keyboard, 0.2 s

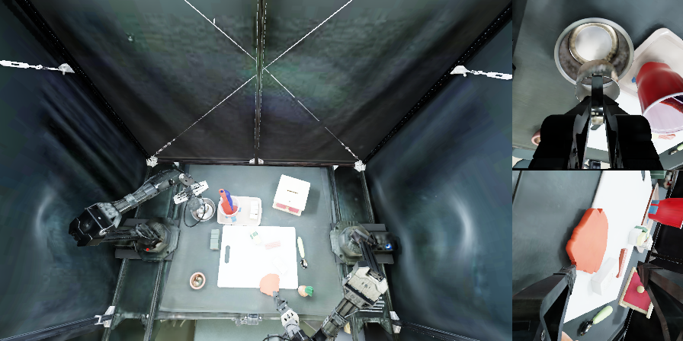R 105 1061 -66, -47 55 69, -32 -83 45, 62. L -245 985 314, 20 94 -26, 87 -5 49, 6. Camera 1127, 1 90 44, 100 -2 0

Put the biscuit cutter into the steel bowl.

L> a1 f23 x6
